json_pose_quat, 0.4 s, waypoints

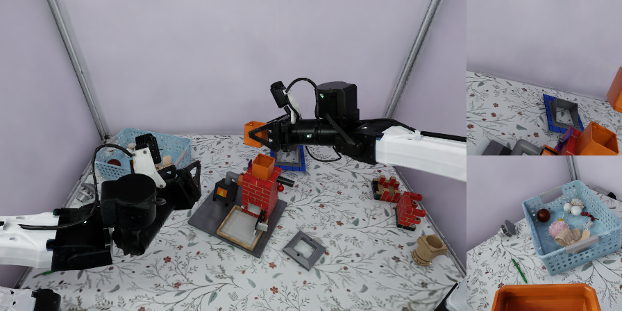R 353 -36 303, 41 87 -28, 84 -48 -27, 48. L 229 127 297, 95 -29 -9, -23 -89 40, 61. Camera -184 17 678, 77 1 -64, 1 -100 -1
{"right": {"position": [0.353, -0.036, 0.303], "rotation": [0.392, -0.728, -0.329, -0.456], "gripper": 0.048}, "left": {"position": [0.229, 0.127, 0.297], "rotation": [0.235, 0.736, 0.045, 0.634], "gripper": 0.061}}

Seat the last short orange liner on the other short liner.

{"right": {"position": [0.362, -0.056, 0.277], "rotation": [0.347, -0.687, -0.381, -0.512], "gripper": 0.035}, "left": {"position": [0.230, 0.127, 0.297], "rotation": [0.237, 0.736, 0.046, 0.633], "gripper": 0.062}}
